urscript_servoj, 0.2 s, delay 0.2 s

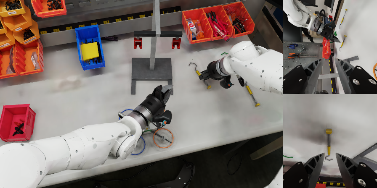R joints 47 -55 -77 -81 -51 -35 -10, 578 -315 55, 40 11 -91, -26 97 0, 29. L joints -40 -61 55 -123 -35 11 33, 473 -107 174, 59 -77 -24, -23 13 -96, 27. Camera 85 87 916, 46 -10 -88, -22 -98 0
servoj([0.8156, -0.9518, -1.3510, -1.4098, -0.8878, -0.6121, -0.1698]) # right
rq_move(160) # right
servoj([-0.7027, -1.0722, 0.9586, -2.1524, -0.6058, 0.1914, 0.5699]) # left
rq_move(167) # left

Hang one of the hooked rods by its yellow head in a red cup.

servoj([0.7399, -0.9598, -1.3382, -1.3761, -0.8867, -0.5615, -0.1636]) # right
rq_move(162) # right
rq_move(165) # left
